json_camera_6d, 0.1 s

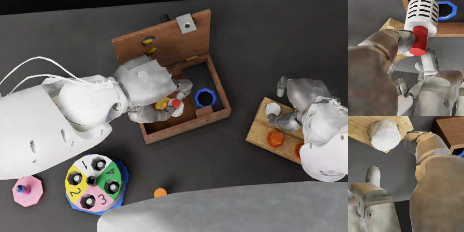R 222 -21 852, -16 20 97, -41 88 -25, 43, tips -51 -71 198, -48 -121 197, -22 -77 97, -3 -81 92, 17 -86 82. L 4 -25 794, 34 25 91, 54 -84 2, 15, tips -40 89 191, -39 111 191, -17 81 98, 1 83 91, 21 85 83. Camera 899, 0 -27 -96
{"right": {"position": [0.222, -0.021, 0.852], "rotation": [0.897, 0.439, 0.058, -0.413, 0.876, -0.249], "gripper": 0.043, "thumb": [-0.051, -0.071, 0.198], "index": [-0.048, -0.121, 0.197], "middle": [-0.022, -0.077, 0.097], "ring": [-0.003, -0.081, 0.092], "little": [0.017, -0.086, 0.082]}, "left": {"position": [0.004, -0.025, 0.794], "rotation": [-0.769, -0.482, 0.420, 0.540, -0.841, 0.024], "gripper": 0.015, "thumb": [-0.040, 0.089, 0.191], "index": [-0.039, 0.111, 0.191], "middle": [-0.017, 0.081, 0.098], "ring": [0.001, 0.083, 0.091], "little": [0.021, 0.085, 0.083]}}

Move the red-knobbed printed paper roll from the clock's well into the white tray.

{"right": {"position": [0.222, -0.021, 0.852], "rotation": [0.897, 0.439, 0.057, -0.413, 0.876, -0.250], "gripper": 0.046, "thumb": [-0.051, -0.071, 0.198], "index": [-0.048, -0.121, 0.197], "middle": [-0.022, -0.077, 0.097], "ring": [-0.003, -0.081, 0.091], "little": [0.017, -0.086, 0.082]}, "left": {"position": [-0.057, -0.016, 0.792], "rotation": [-0.821, -0.408, 0.399, 0.460, -0.887, 0.037], "gripper": 0.000, "thumb": [-0.040, 0.089, 0.191], "index": [-0.039, 0.111, 0.192], "middle": [-0.018, 0.081, 0.098], "ring": [0.001, 0.083, 0.091], "little": [0.021, 0.085, 0.083]}}
